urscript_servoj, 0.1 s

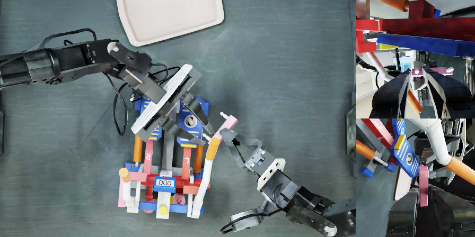R joints 30 -4 45 -85 61 37, -3 -91 174, 59 72 -38, 23 29 93, 11. L joints 20 18 20 -92 51 -57, -3 -52 166, -58 -73 -35, 78 -63 2, 15. Camera 3 6 871, 3 -2 -100, 0 -100 2
servoj([0.5238, -0.0771, 0.7893, -1.4879, 1.0670, 0.6379]) # right
rq_move(208) # right
servoj([0.3440, 0.3118, 0.3449, -1.6026, 0.8970, -0.9997]) # left
rq_move(188) # left

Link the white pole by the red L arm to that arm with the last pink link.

rq_move(255) # right
servoj([0.3663, 0.2881, 0.3628, -1.5848, 0.9138, -1.0045]) # left
rq_move(186) # left
